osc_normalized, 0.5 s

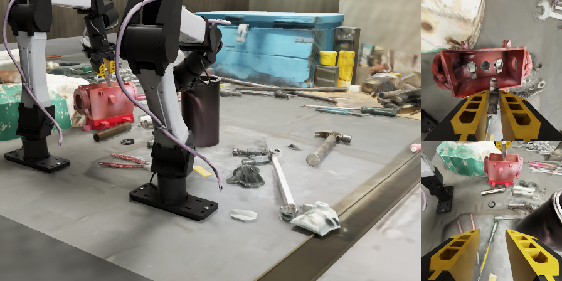R 223 -50 196, 18 79 -59, 98 -21 2, 39. L 347 296 192, 27 7 -96, 90 -37 23, 15. Camera -676 -740 438, 81 49 -32, 52 -85 1

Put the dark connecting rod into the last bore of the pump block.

[0.000, 0.000, 0.000, 0.000, 0.000, 0.000, 0.17, -0.001, 0.000, -0.002, 0.002, 0.002, -0.003, 1.00]
